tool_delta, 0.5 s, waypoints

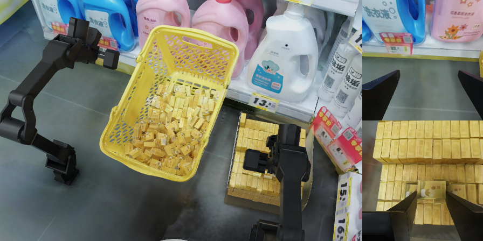R 279 909 551, 5 87 48, 98 5 -21, 37. L -276 787 932, 28 65 71, 93 0 -36, 86. Camera 1064, 0 78 63, 100 0 0

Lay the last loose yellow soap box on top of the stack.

R498500500500500500513 L500500500
